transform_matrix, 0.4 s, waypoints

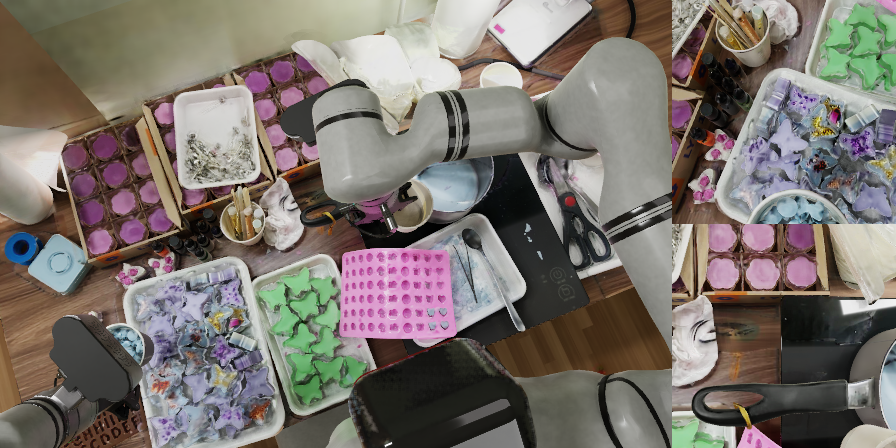R 300 -77 229, 0 -18 -98, -1 -98 18, 4. L 227 315 196, 19 -16 -97, -94 -30 -14, 6. Camera 133 59 1008, 22 -9 -97, -37 -93 0
right matrix: 1.000 -0.011 0.001 0.300 -0.011 -0.984 -0.176 -0.077 0.003 0.176 -0.984 0.229; gripper: 0.004
left matrix: 0.272 -0.942 0.194 0.227 -0.939 -0.304 -0.159 0.315 0.209 -0.139 -0.968 0.196; gripper: 0.006

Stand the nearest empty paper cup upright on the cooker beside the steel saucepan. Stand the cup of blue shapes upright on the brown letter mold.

right matrix: 1.000 -0.008 0.001 0.299 -0.007 -0.985 -0.171 -0.074 0.002 0.171 -0.985 0.163; gripper: 0.000
left matrix: 0.304 -0.935 0.184 0.183 -0.930 -0.333 -0.156 0.424 0.208 -0.124 -0.970 0.174; gripper: 0.000
